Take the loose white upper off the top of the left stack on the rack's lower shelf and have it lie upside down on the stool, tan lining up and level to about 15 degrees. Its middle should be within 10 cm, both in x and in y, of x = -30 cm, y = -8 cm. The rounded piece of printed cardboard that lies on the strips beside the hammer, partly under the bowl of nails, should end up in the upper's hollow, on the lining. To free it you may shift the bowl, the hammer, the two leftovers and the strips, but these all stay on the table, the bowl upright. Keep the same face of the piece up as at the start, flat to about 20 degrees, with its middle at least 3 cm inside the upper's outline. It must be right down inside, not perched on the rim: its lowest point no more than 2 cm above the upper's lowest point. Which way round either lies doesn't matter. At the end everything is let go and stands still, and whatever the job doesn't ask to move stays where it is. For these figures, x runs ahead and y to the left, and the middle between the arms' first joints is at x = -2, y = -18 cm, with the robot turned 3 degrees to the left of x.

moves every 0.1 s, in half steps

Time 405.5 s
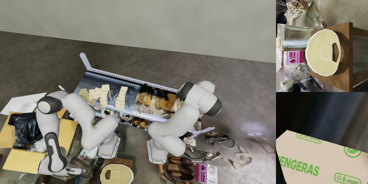C563 R625791370497600498521499402077e582650315 L401788225576565489436576508059e379679321

R509432513504444495500
R509436511504444495500
R509436511504442495500
R511436513504442495500
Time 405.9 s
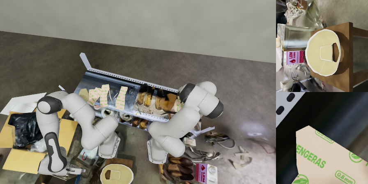C563 R625785371497600498547500412077e581647311 L401788225576565489436576509059e379679321

R511436513504442495500
R513436514504442493500
R514436516504442493500
R514436516504444493500
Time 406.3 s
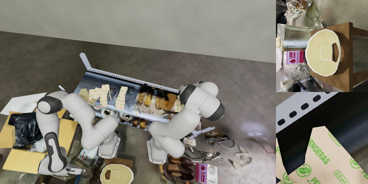C563 R625779372497600499571502429077e580644308 L401788225576565489436576509059e379679321

R513448514502460492500
R513458512502476492500
R514468510502488492500
R512474510502494494500
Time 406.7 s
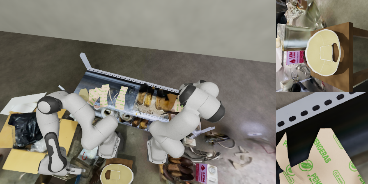C563 R626776372497600499579502439077e579643306 L401788225576565489436576509059e379679321

R512476508502496494500
R512476510502498494500
R512478508502498494500
R509484507
